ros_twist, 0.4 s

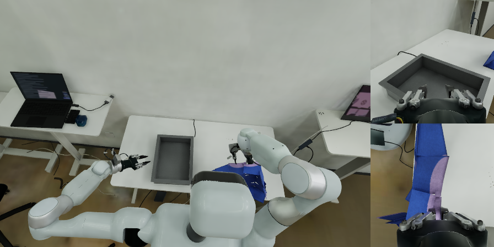R 391 -296 371, 7 -26 -96, 99 9 5, 11. L 423 291 230, 49 -71 -50, -82 -57 0, 38. Camera -105 45 1452, 56 2 -83, 8 -100 2

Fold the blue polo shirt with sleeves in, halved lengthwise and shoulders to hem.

right_twist: {linear: {x: 0.096, y: -0.021, z: 0.032}, angular: {x: -0.03, y: -0.03, z: 0.00}}
right_gripper: {position: 0.000}
left_twist: {linear: {x: 0.000, y: 0.000, z: 0.000}, angular: {x: 0.00, y: 0.00, z: 0.00}}
left_gripper: {position: 0.037}
